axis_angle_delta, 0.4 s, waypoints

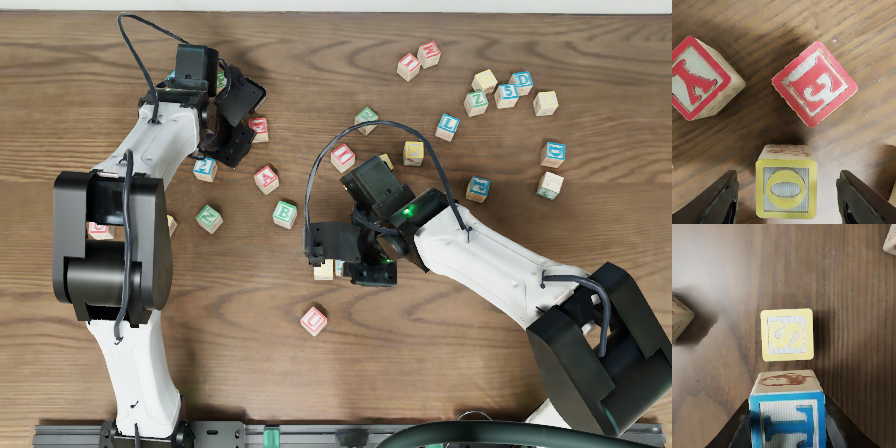R 261 5 65, 3 37 -93, 100 0 3, 30. L 474 191 43, 32 -17 -93, -55 -84 -4, 47. Camera 24 36 911, 33 -2 -94, 0 -100 2

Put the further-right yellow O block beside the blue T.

right position: -0.3 0.2 -2.6; rotation: -0.54 0.78 -0.31 3.4; gripper: 2.3
left position: -0.1 0.4 -1.2; rotation: 0.50 0.77 -0.39 0.9; gripper: 4.8
